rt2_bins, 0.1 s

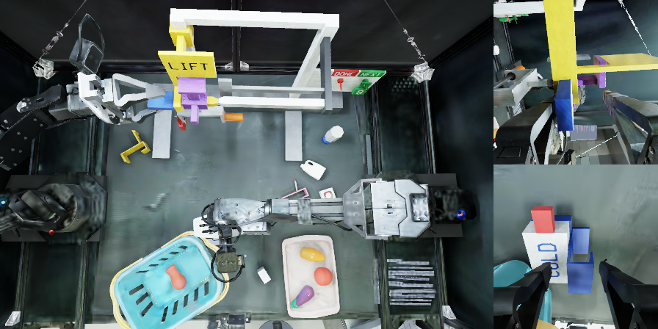R -59 27 75, -26 0 -97, 10 -99 -2, 51. L 190 138 392, 16 -99 1, 0 1 100, 48. Camera 1 -1 899, 14 -3 -99, 0 -100 3

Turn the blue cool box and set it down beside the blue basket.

0 128 127 127 128 128 128 35 128 128 128 128 128 128 52
